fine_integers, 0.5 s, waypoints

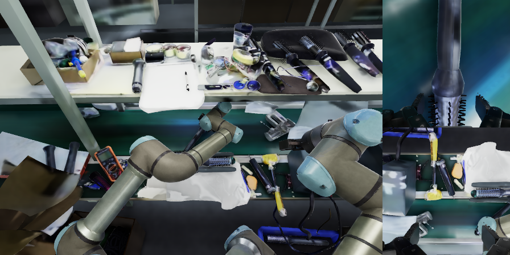R 372 -367 427, 47 0 -88, -1 100 -1, 88. L 839 -64 15, 32 33 -89, 44 78 44, 75. Camera -48 -27 997, 67 4 -74, 4 -100 -2
37178,-36727,42707,-172,26499,-108,8758,83894,-6434,1484,7670,27464,6027,7470

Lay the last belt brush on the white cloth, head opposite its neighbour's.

37179,-36727,42706,-172,26500,-108,8760,84431,-5793,-367,7695,27479,6048,7049
